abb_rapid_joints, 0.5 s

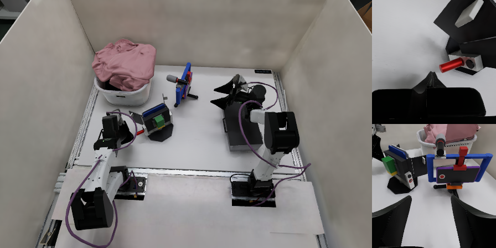R joints 4 106 53 64 -71 11, 402 -110 208, 24 97 6, 97 -24 -2, 70. L joints 7 46 23 -24 9 -18, 228 297 81, 69 -7 -72, 25 -91 33, 0. Camera -200 26 988, 49 0 -87, 4 -100 2
T_ROB_R: MoveAbsJ [4.3,106.4,53.0,64.0,-71.0,10.9], vmax, fine, tool0;
T_ROB_R: g_MoveTo 70.0;
T_ROB_L: MoveAbsJ [7.0,46.0,23.0,-24.2,8.7,-18.3], vmax, fine, tool0;
T_ROB_L: g_MoveTo 0.0;

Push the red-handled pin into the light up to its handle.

T_ROB_R: g_MoveTo 70.3;
T_ROB_L: MoveAbsJ [6.4,46.5,23.0,-22.5,7.3,-19.2], vmax, fine, tool0;
